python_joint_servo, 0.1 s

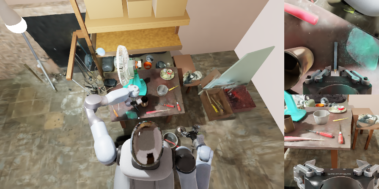R joints -113 77 72 135 20 -32 -38, 295 -334 115, 79 21 -58, 24 -97 -3, 103. L joints -26 -61 79 -80 2 -1 67, 510 109 12, 0 0 -100, -59 81 0, 20. Camera -110 8 1353, 49 3 -87, 5 -100 -1
right.servo_j([-1.972, 1.347, 1.251, 2.353, 0.352, -0.554, -0.661])
right.gripper.move(0.103)
left.servo_j([-0.461, -1.063, 1.376, -1.397, 0.031, -0.015, 1.177])
left.gripper.move(0.020)

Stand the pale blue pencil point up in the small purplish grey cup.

left.servo_j([-0.459, -1.062, 1.379, -1.396, 0.032, -0.016, 1.173])
left.gripper.move(0.013)
